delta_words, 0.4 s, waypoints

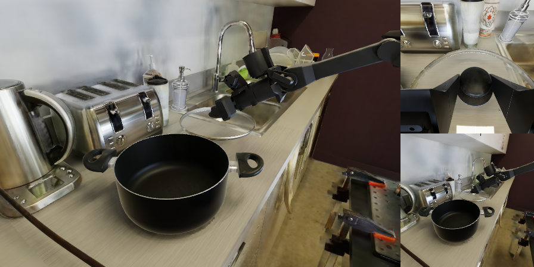R 60 253 668, -72 53 46, 54 1 84, 42. Camera 376, 1 45 89, 100 -1 0

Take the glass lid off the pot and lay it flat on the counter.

R right 1 down 65 tipleft 1 close 42
